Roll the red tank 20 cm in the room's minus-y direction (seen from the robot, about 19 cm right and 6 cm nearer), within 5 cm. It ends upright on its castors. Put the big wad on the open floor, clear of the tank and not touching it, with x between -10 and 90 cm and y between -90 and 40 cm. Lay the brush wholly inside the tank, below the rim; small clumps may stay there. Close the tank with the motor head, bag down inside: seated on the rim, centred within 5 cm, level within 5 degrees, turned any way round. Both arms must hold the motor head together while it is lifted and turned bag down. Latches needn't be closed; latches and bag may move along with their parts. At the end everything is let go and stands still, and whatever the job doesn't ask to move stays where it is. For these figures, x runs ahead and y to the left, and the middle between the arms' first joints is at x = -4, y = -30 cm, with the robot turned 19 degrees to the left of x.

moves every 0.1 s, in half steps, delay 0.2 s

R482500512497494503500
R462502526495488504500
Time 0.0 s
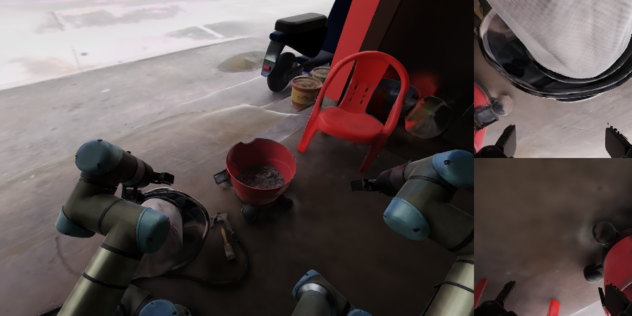C546 R611643355502588547400499505088 L432644361502588547400501503087

R426502552491478508500
R405504566488474507500
R383502581485470507500
R376504585484470505500
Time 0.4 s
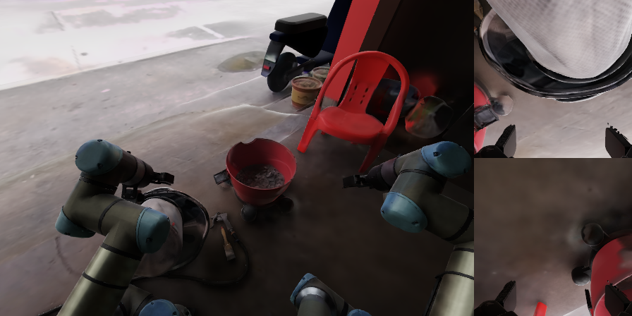C546 R603644360495590543400496496088 L432644361502588547400501503087

R372504587486472501500
R371506588486474498500
R370508587489480496500
R370508587491482495500
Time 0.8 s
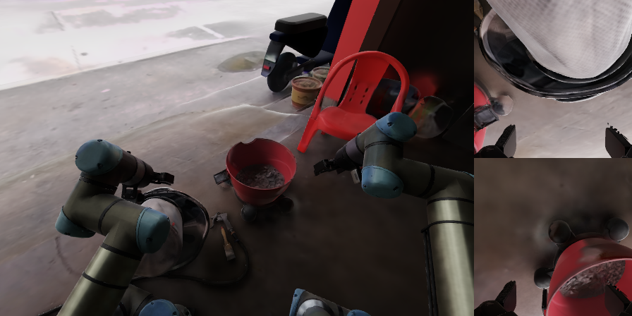C546 R581645375486593533403492479088 L432644361502588547400501503087

R371510586494486492500
R372510587495486491500
R384516583500490490500
R395520577501492492500
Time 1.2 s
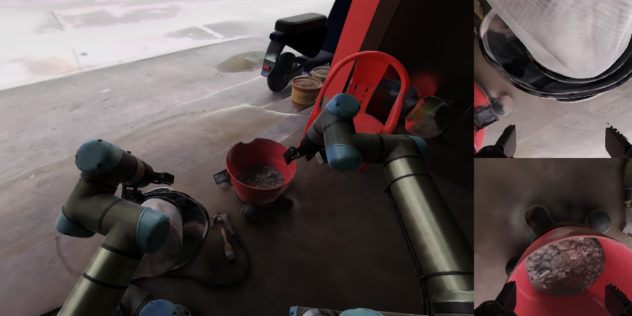C546 R557646391486596526405495468088 L432644361502588547400501503087

R431528555502496493500
R456530538
R485520517
R493510508
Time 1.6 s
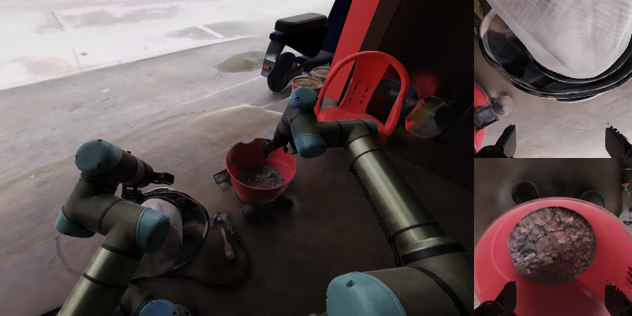C546 R541650403490596525407499464088 L432644361502588547400501503087

hold
hold
hold
R496520511496500498484
R492540522495500497484
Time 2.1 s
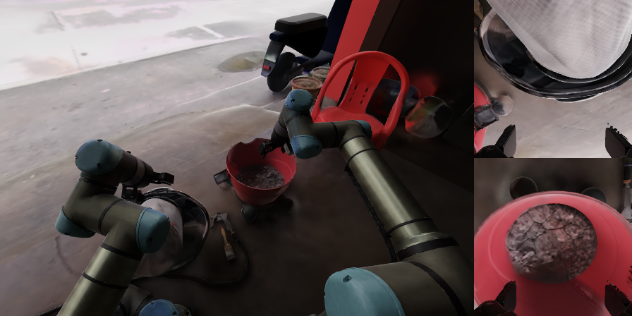C546 R539652404490596525407500464088 L432644361502588547400501503087

R485580543488500494485
R481602553485502494500
R477628564481502492500
R477634564482500494500
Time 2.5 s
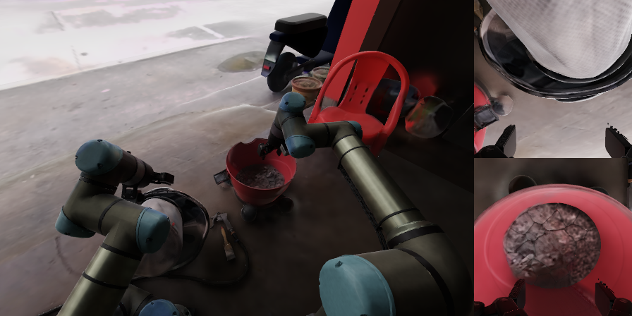C546 R538661409492597521407500464072 L432644361502588547400501503087

R481644556482500494500
R484648547485500494500
R488652530489500496500
R491656520492500496500
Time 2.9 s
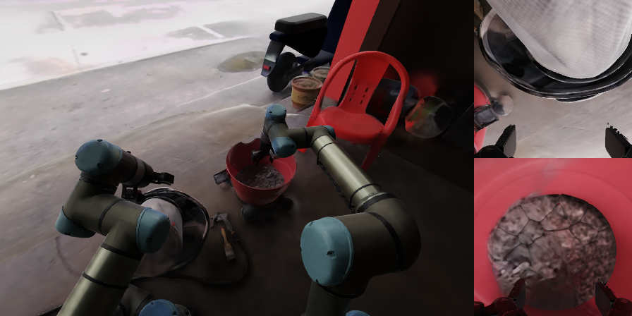C546 R534686420496599510407500465072 L432644361502588547400501503087

R496646508493500498500
R497632505493500498500
R498598501
R497578500
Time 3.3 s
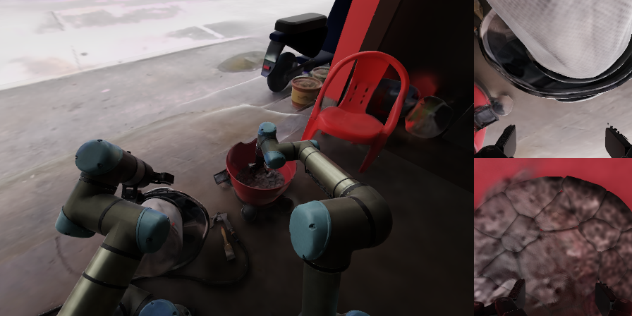C546 R533712424499600504406500465072 L432644361502588547400501503087

R499554498
R499548498
R499528498500500500460
R499514498500500500460
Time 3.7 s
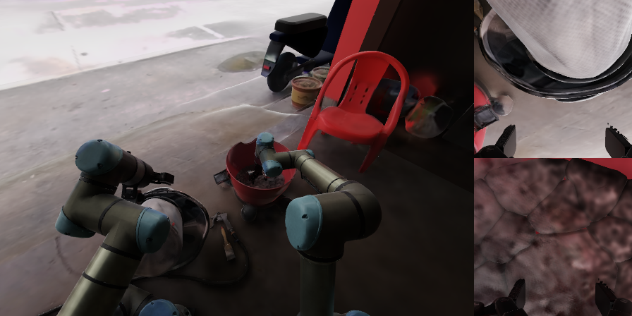C546 R533725424499600503406500465072 L432644361502588547400501503087

R499502498500500500460
R499502498500500500460
R499502498500500500460
R499502498500500500460
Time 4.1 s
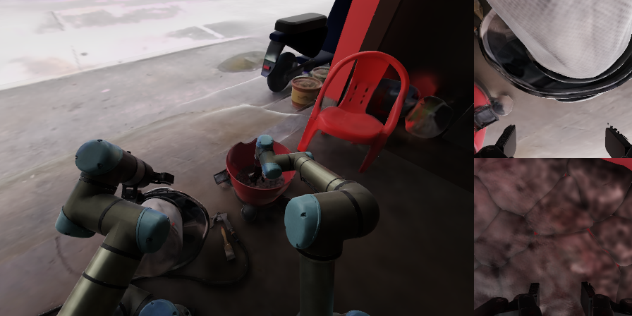C546 R533728424499600503406500465042 L432644361502588547400501503087

R500500500500500500460
R500500500500500500460
hold
hold
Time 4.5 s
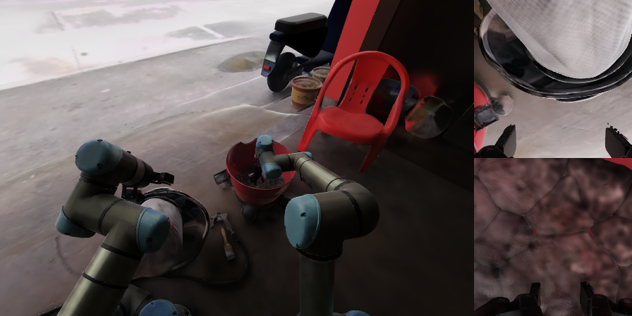C546 R533728424499600503406500465041 L432644361502588547400501503087

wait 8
R500478500
R500456500
R500420500
R500400503504500502490
R500370503507500502490
R500352503510500502490
